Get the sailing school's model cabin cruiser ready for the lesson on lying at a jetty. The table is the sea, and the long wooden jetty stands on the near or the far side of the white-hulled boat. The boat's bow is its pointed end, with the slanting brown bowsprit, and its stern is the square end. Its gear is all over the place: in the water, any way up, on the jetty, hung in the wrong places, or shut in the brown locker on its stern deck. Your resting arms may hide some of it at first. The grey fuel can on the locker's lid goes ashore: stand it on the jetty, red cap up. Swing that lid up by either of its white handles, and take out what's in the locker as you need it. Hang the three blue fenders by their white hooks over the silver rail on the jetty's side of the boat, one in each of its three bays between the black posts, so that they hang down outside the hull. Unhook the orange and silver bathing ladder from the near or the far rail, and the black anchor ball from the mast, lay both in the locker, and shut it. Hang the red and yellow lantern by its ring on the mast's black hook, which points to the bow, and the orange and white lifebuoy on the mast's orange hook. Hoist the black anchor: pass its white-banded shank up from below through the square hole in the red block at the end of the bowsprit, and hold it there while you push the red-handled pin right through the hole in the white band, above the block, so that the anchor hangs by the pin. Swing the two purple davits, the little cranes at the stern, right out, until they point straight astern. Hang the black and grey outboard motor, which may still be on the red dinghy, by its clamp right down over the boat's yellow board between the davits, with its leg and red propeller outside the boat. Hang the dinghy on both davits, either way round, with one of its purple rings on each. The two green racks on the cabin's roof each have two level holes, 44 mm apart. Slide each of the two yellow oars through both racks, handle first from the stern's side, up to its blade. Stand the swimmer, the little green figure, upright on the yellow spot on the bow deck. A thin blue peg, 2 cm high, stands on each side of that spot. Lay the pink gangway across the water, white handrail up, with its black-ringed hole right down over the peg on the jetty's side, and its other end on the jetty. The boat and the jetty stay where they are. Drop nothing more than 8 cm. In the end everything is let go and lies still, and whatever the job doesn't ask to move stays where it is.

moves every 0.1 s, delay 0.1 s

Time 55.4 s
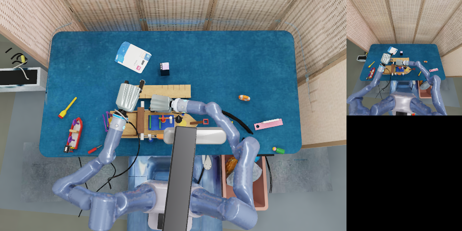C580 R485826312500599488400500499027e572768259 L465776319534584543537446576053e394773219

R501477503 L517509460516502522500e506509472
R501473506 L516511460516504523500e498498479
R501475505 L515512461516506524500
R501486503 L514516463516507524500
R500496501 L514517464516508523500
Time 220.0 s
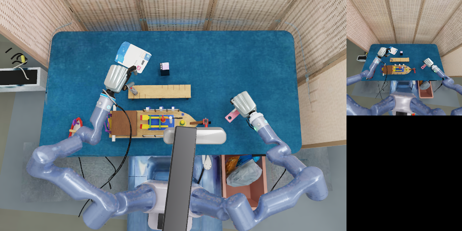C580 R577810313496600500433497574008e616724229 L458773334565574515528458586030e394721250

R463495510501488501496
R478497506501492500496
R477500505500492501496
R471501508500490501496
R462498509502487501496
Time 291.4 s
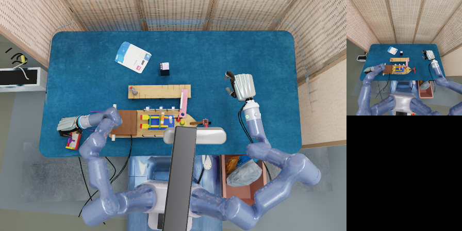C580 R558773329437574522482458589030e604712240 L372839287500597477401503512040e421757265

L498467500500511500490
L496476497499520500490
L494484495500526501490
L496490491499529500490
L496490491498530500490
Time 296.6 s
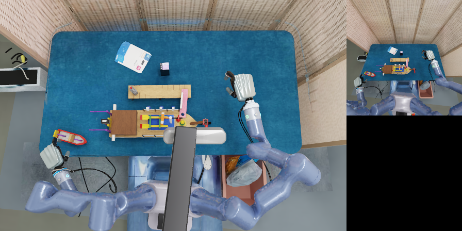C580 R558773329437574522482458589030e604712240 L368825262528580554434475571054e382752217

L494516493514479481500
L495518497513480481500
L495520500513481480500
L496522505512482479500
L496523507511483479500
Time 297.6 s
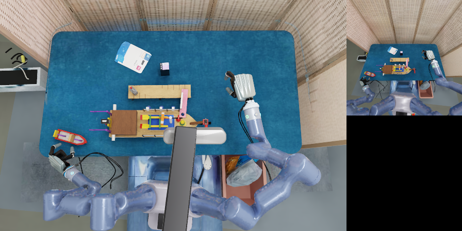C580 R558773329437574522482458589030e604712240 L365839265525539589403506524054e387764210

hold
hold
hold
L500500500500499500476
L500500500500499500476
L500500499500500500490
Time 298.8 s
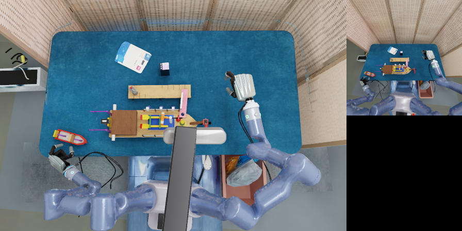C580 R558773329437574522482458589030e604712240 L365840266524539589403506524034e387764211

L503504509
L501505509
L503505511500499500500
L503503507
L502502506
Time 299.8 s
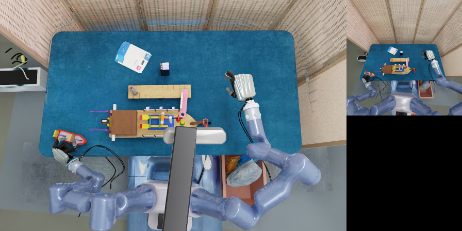C580 R558773329437574522482458589030e604712240 L366844274524539589403506523034e390768216

hold
hold
hold
L501500500500500500468
L501500500500500500468
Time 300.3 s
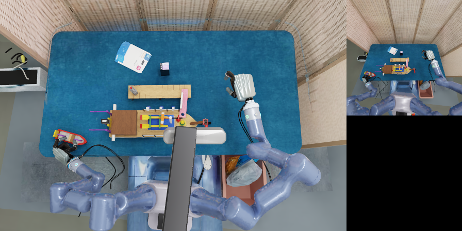C580 R558773329437574522482458589030e604712240 L367844275524539589403506523011e390769216

L500500500500500500492
L500499500500500500492
L500499500500500500492
hold
L500488500
L500476500
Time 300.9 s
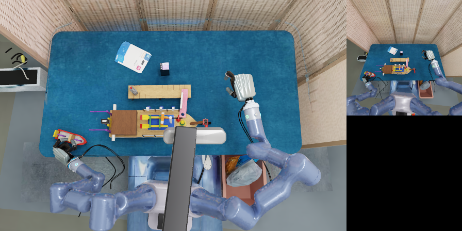C580 R558773329437574522482458589030e604712240 L368843274524539589403507523012e389766216

L496468502501504503492
L495466504500508505492
L498474507499517506492
L500481510498524507492
L508489510497528504492
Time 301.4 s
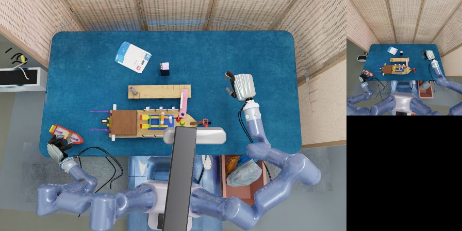C580 R558773329437574522482458589030e604712240 L367830278541542581411501545012e383755216

L514491510498529501492
L519494510498530499492
L520495511498530498492
L523495514498530498492
L524494515499529499492
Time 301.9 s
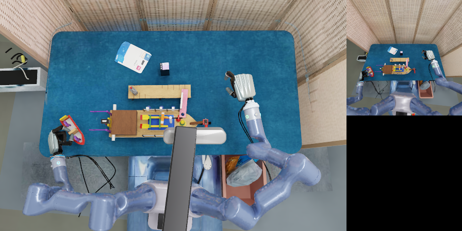C580 R558773329437574522482458589030e604712240 L377826284577540549445505583012e381745220

L525494517499527500492
L524494517499526500492
L522494517500523499492
L520495516500520500492
L518495514500516500492
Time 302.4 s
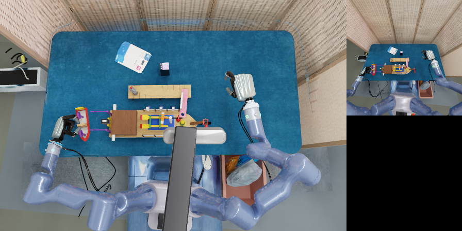C580 R558773329437574522482458589030e604712240 L387822293592538512484506599012e382745228

L516495514500514501492
L509498507500508501492
L504499502501503500492
hold
hold
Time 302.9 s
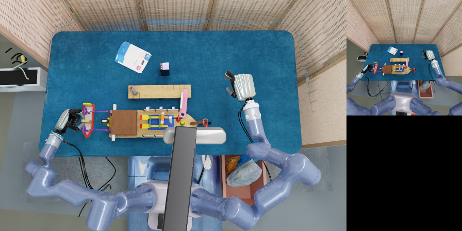C580 R558773329437574522482458589030e604712240 L391821296592539501496506600012e384747232

hold
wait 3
L503501500
L506502500500499499492
L505501501
L504500502
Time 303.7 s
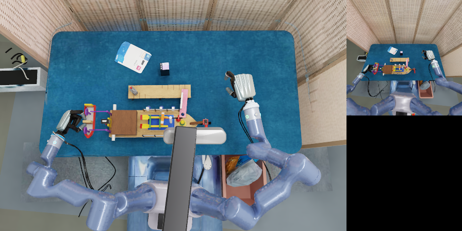C580 R558773329437574522482458589030e604712240 L393822296593538502496506600012e384747232

L505501502501500499492
L505501502
L506501502
L506501501
L505501502
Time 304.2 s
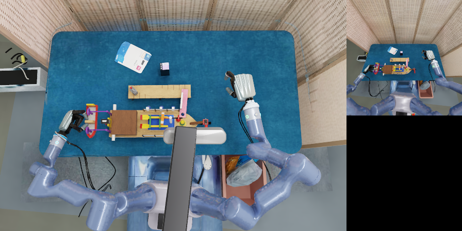C580 R558773329437574522482458589030e604712240 L396823296593537502496505600012e385748232

L504501502
L505502502
L505502501
L506502502
L507502502
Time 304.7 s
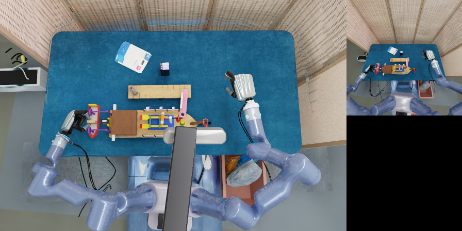C580 R558773329437574522482458589030e604712240 L398824296593537502496505600012e385748233

L506501502
L505502502
L505503502
L505502501
L504503501
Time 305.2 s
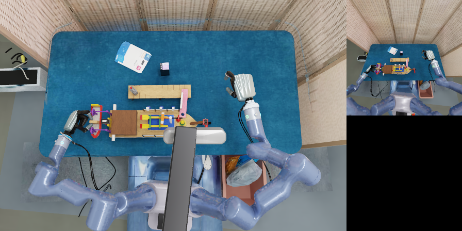C580 R558773329437574522482458589030e604712240 L400825296593537502496505600012e385748233

L503505502
L502504501
hold
hold
hold
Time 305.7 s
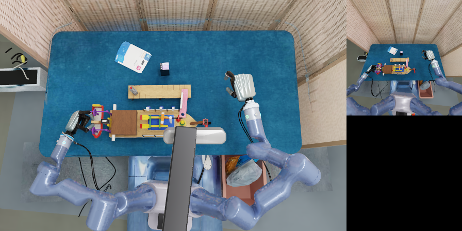C580 R558773329437574522482458589030e604712240 L401826296593537502496505600012e385750233

hold
L500500501500499500524
L500500501500499500524
L500500500500500500515
hold
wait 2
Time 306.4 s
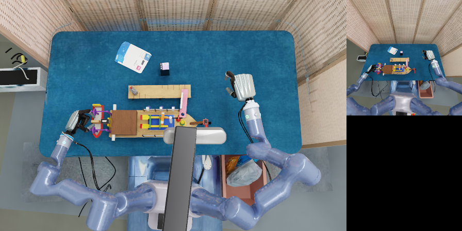C580 R558773329437574522482458589030e604712240 L401826296593537503495505600027e385749233

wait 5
L490496500
L480492500
L474487499503500504500
L473484499505501507500
L483478499510501513500
L494474499515502519500
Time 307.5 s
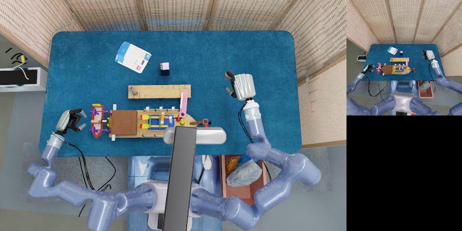C580 R558773329437574522482458589030e604712240 L390820296588548504497497600027e384746231

L511463498517502517500
L521458496517502518500
L522457490515503517500
L518458485513503516500
L510468483509502513500
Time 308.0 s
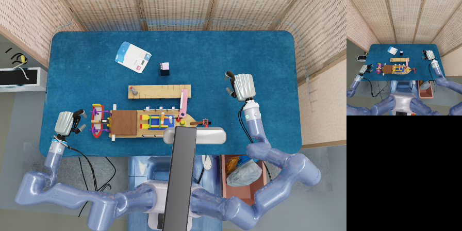C580 R558773329437574522482458589030e604712240 L398804292569571515508472596027e381732228

L505478485506502509500
L500490492503501505500
L500496498
hold
hold
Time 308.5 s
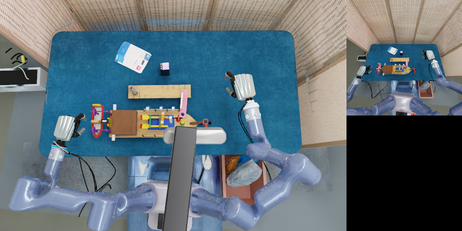C580 R558773329437574522482458589030e604712240 L400796288561577519513466593027e381725225

hold
hold
hold
hold
hold
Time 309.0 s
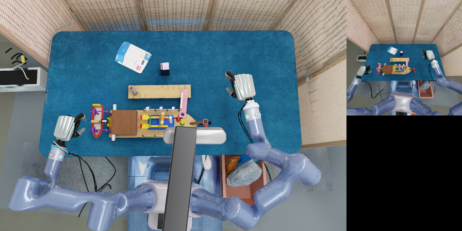C580 R558773329437574522482458589030e604712240 L400796288561577519513466593027e381725225

hold
hold
hold
hold
hold
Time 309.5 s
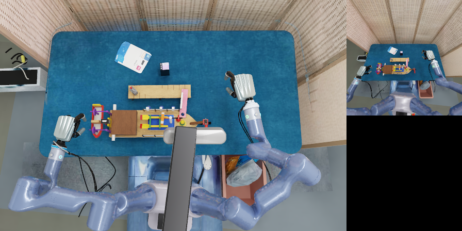C580 R558773329437574522482458589030e604712240 L400796288561577519513466593027e381725225

done
